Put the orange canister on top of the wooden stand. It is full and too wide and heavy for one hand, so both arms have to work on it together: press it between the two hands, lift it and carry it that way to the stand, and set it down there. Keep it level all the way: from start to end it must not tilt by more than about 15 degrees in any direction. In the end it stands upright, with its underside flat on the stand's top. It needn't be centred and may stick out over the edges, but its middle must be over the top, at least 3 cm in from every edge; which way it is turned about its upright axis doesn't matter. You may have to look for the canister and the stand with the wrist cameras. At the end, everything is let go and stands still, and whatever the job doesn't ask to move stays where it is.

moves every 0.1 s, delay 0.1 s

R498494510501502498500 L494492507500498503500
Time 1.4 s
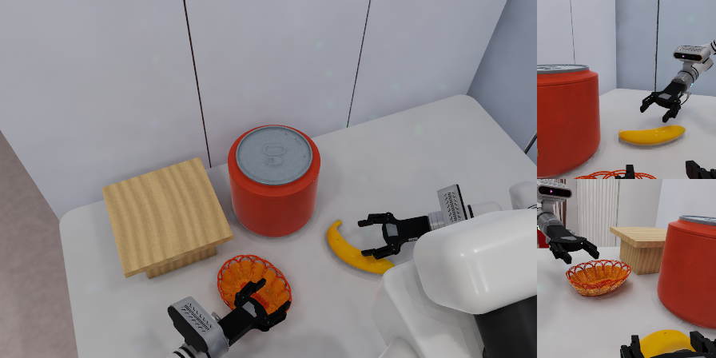C553 R546726382408539503498487599063e611662340 L500720348569525568571496430062e476664272

R497489519503504497500 L488484513499495506500
R493485523505504497500 L487480516500494508500
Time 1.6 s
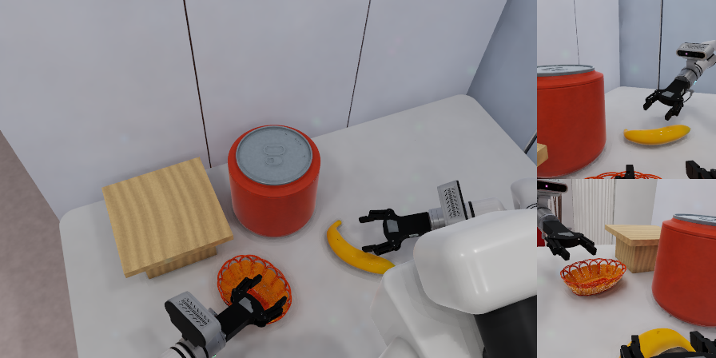C553 R547724387409541508501485599063e608663339 L496716351565529570574498433062e480666270

R492485524504504497500 L487481518499494509500
R493486523504504496500 L486482518499495509500
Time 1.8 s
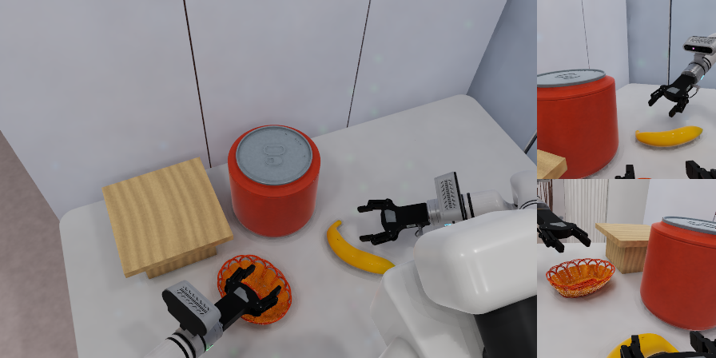C553 R545721392411543512504482598063e605663338 L493712355560533573577502436062e485668269

R494488524504504496500 L485483519500495508500e504501494
R493488525504504496500 L482483522499494509500e499500494
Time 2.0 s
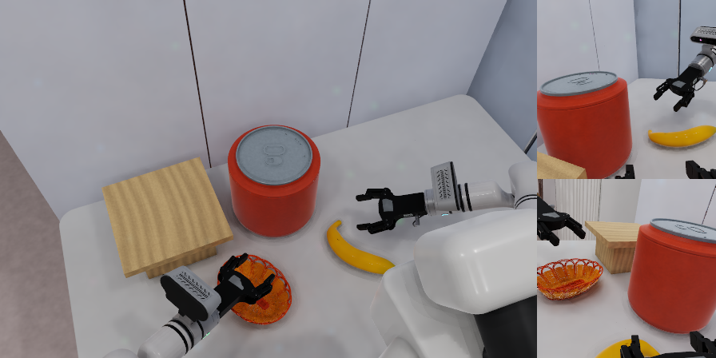C553 R545719397412545516507480598063e602663338 L491709359556537574578506438062e486668268

R494488527504505496500 L478483522499493510500
R493488527505505495500 L479485523500494510500
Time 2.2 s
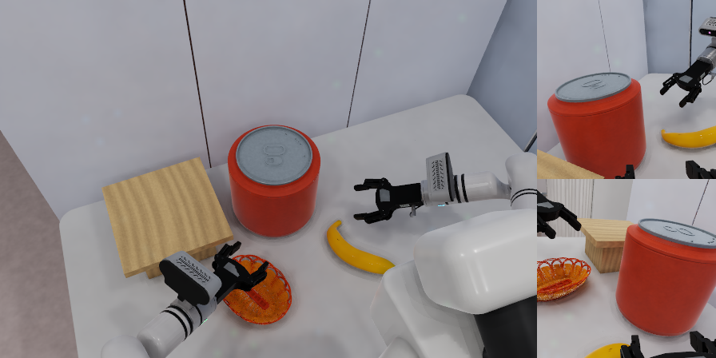C553 R544716403414547521510477597063e600663338 L486705364548542577581511443062e486668267

R494489527505505495500 L480487525500494510500
R493488527505504496500 L481486526499494509500e490497502
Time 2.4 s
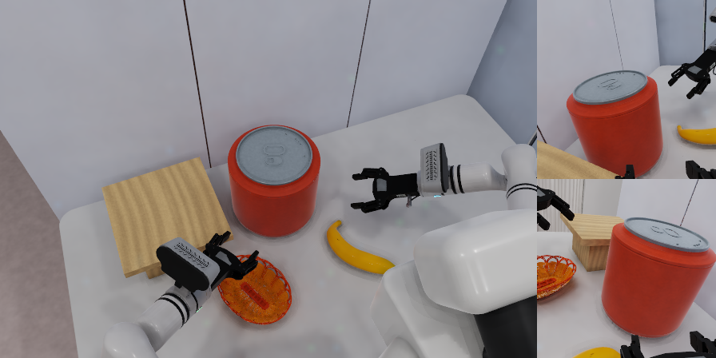C553 R543714407417549524513474596063e598662339 L482703367543544578582515446062e486668268

R494489528504504496500 L481488527499494509500e486496502
R495489529505505495500 L475491527500494511500
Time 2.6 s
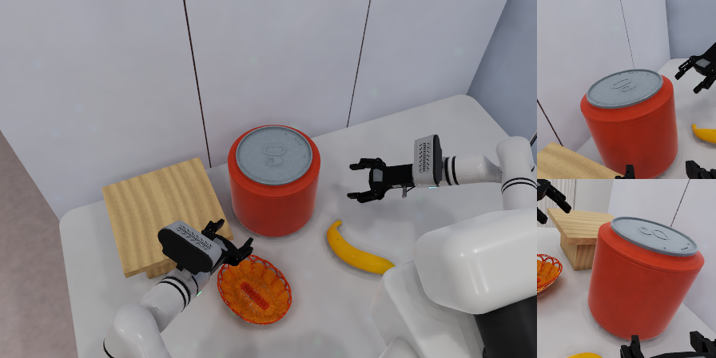C553 R541712412419551528515471595063e596661340 L479701373537548580584519449062e484667269

R496488530505506495500e497497503 L477492527500494511500
R495489528505505495500e498497504 L479494528499494510500
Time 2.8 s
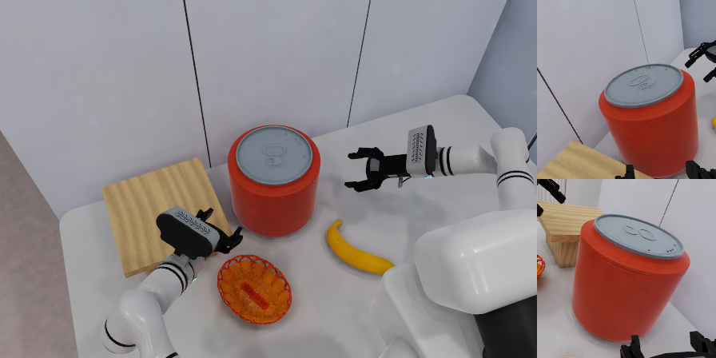C553 R540710420423554534518467593063e595660341 L473699380528551581585527454062e482666272

R496489529505505496500 L479497530499494510500e487493513
R497489531505505496500 L479499529499494509500e486492512
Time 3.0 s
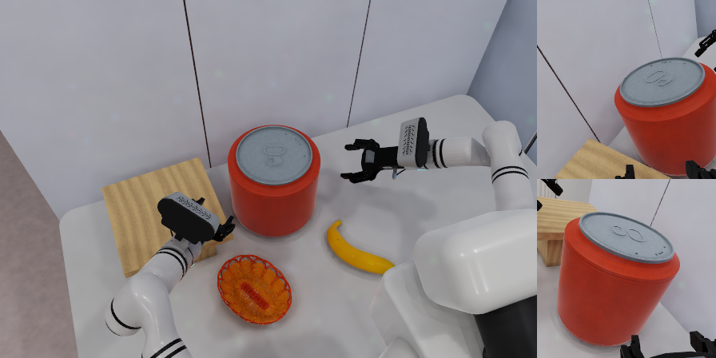C553 R540708426426555539521463591063e594659342 L469699386520554582585532458062e480665275

R497493517503503497500 L485499515500497506500
R498494513502503497500 L489501514500498505500
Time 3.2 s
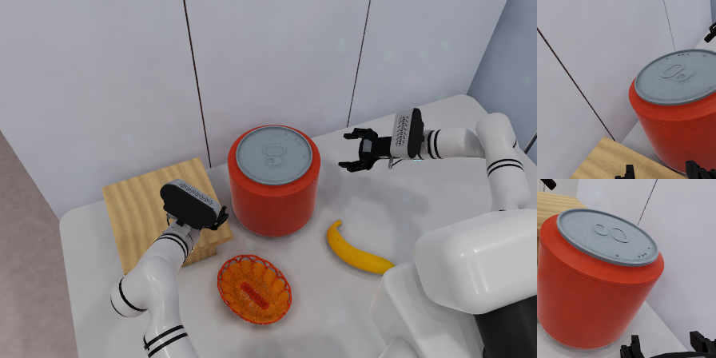C553 R539706429428555541522461590063e593658343 L466698389516555582584535460062e478664276

R498494515502503497500 L489505516499497505500
R496493516503502498500 L489502517500497505500
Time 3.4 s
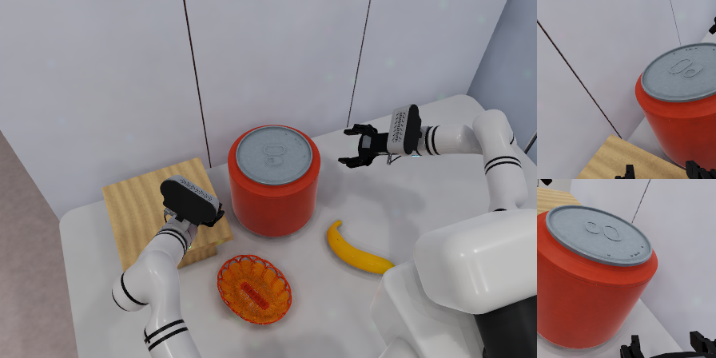C553 R539705432430556544523460589063e592657344 L463700392512556582584538461062e478664278

R498495513503502498500 L491502514500497504500e492495505
R499496509e505500503 L494502509500498503500e490495501
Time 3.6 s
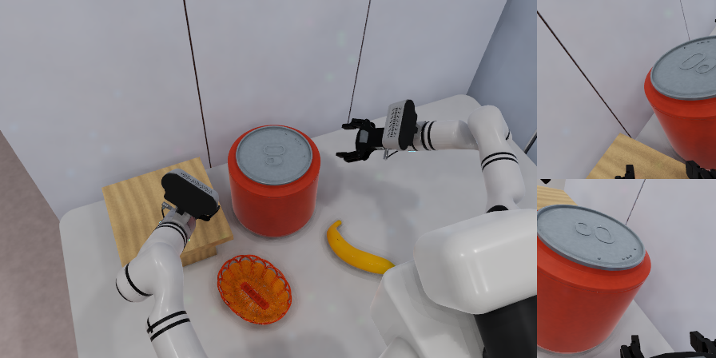C553 R538704435432556546524457587063e592657345 L461700396508556582584541464062e477663280

R498497507501501499500e506500503 L492501507500499503500
R503498509 L493502506500499502500
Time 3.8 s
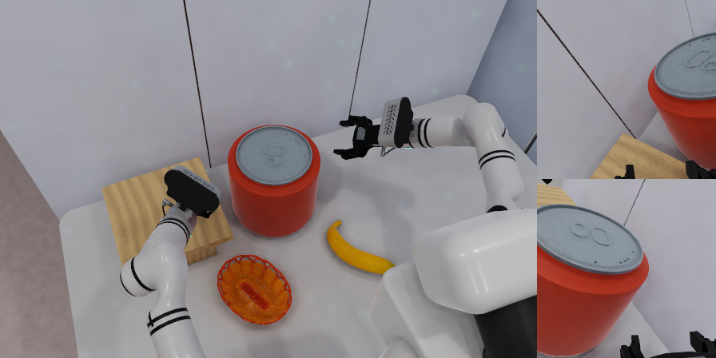C553 R537703436432556547523457587063e592656345 L460701397506557582583543464062e476662280

R502499507501502499500 L497502506500499502500
R500497506 L497502506
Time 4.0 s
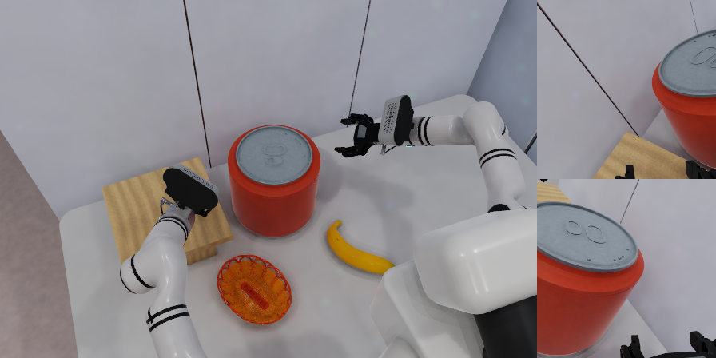C553 R538703438433557548525456586063e593656346 L458701398504557582583544465062e475662281

R499497505 L498502506500499502500e494496502
R499498505501501499500 L497502505e493496501
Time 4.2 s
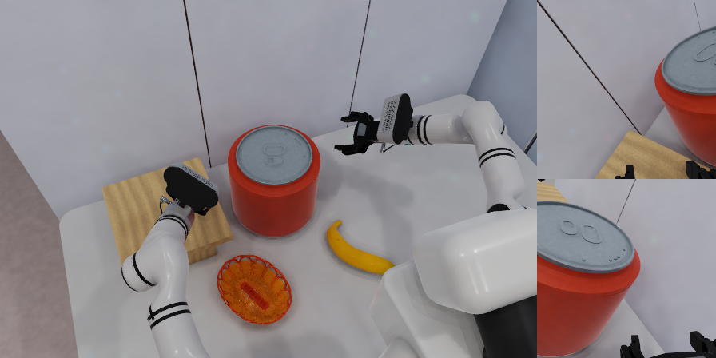C553 R538703438433556548525456586063e593656346 L458702399504557582583544465062e475661282

R499497506 L494501504500499502500
R499498503 L496501502
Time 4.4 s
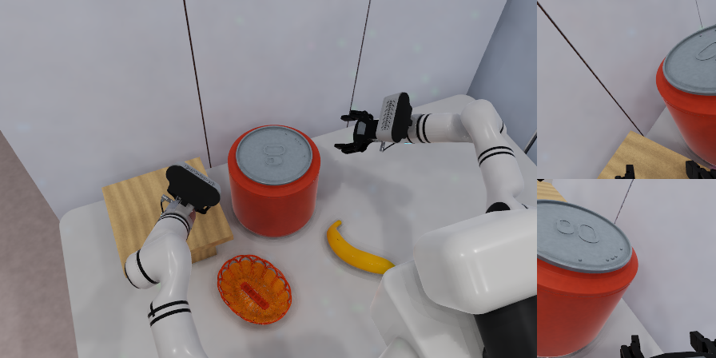C553 R538703439434557549526455586063e593656346 L458702400502557582582545466062e474661282

Re505501500 L500499502
Re505502500
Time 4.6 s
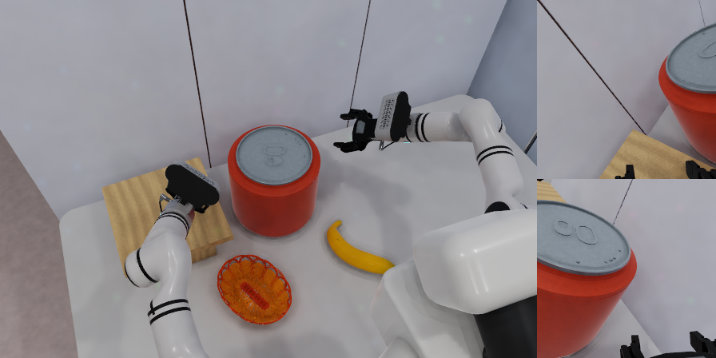C553 R536702439434557549525455586063e593656346 L457702400502557582582546466062e474660282

R503500502
R502500501
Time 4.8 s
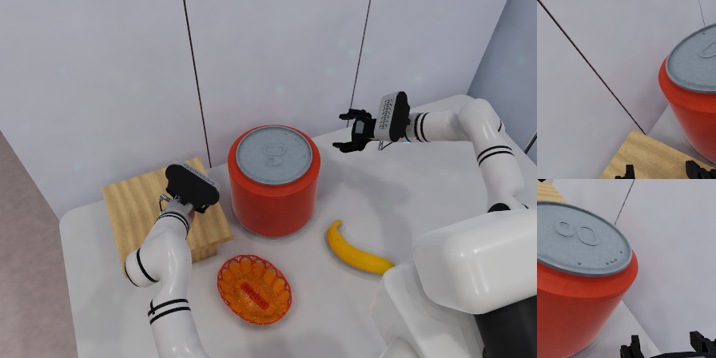C553 R537702440434557549525455586063e594656346 L457702401502557582582546466062e474660282

R499500500
hold
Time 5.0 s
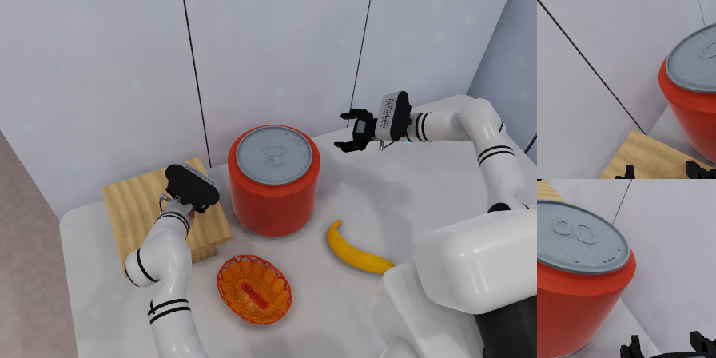C553 R537702440434557550526455586063e594656346 L457702401502557582582546466062e474660282

hold
hold
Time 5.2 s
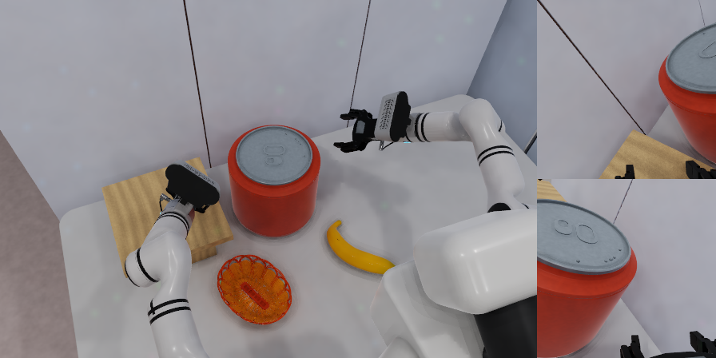C553 R537702440434557549525455586063e594656346 L457702401502557582582546466062e474660282

hold
hold
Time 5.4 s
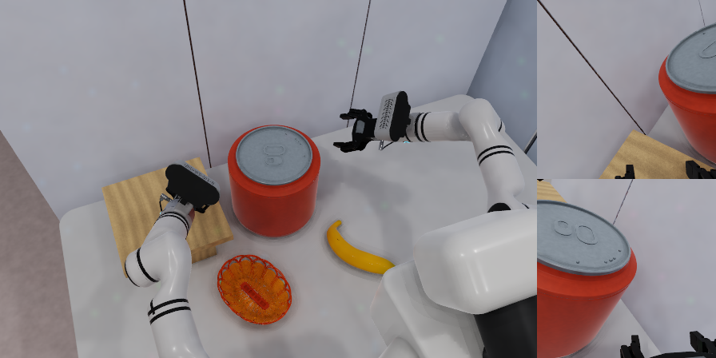C553 R537702440434557549525455586063e594656346 L457702401502557582582546466062e474660282

R494503497 L508502504
R488505494 L515505508
R480508490 L524507511
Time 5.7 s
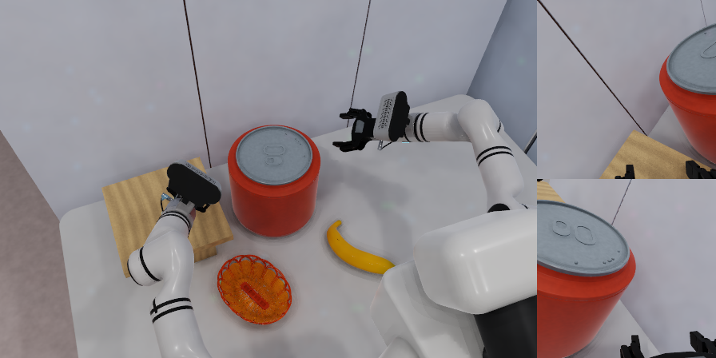C553 R536703440434556550526455585063e593656346 L458703402501557582582546467062e475661283

R476508489 L527508513
R479507490 L523507511
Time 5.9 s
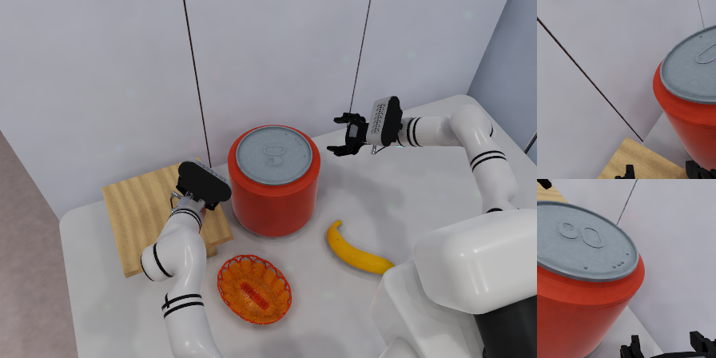C553 R531705438434557550526455585063e591657344 L464705405501557582582546467062e478661285

R485505492 L517505507e499498503
R487501493e503503497 L513499506e493497500
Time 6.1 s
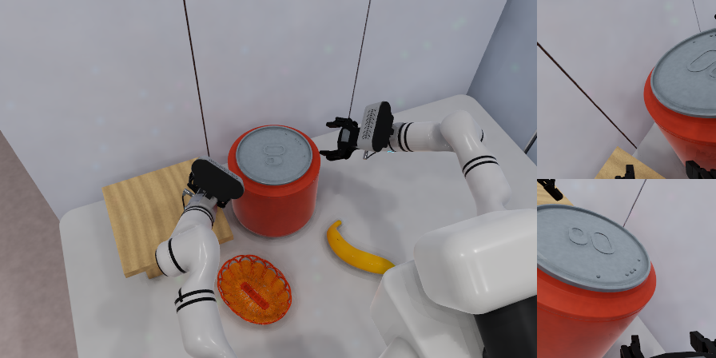C553 R529706436434556550526455585063e590657343 L468706406502557582582546466062e479662286

R486499492499498501500e505503498 L508494506501501499500
R490497494499499503500 L510492507503502498500
